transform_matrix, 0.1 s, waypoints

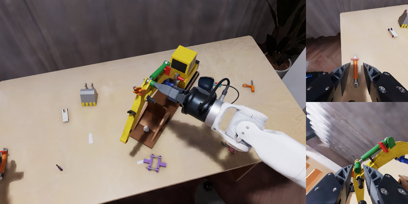R 466 -47 271, 71 70 0, 42 -43 -80, 27. L 456 502 80, 54 -8 -84, -15 -99 0, 32. Camera 84 62 819, 52 -12 -84, -23 -97 0
right matrix: 0.565 0.421 0.710 0.466 -0.568 -0.426 0.705 -0.047 0.598 -0.801 -0.002 0.271; gripper: 0.027
left matrix: 0.828 -0.151 0.540 0.456 -0.127 -0.989 -0.081 0.502 0.546 -0.001 -0.838 0.080; gripper: 0.032

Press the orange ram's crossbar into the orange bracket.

right matrix: 0.568 0.413 0.712 0.466 -0.573 -0.422 0.702 -0.046 0.591 -0.807 -0.004 0.271
left matrix: 0.832 -0.150 0.535 0.448 -0.128 -0.989 -0.077 0.514 0.540 -0.004 -0.841 0.066; gripper: 0.033
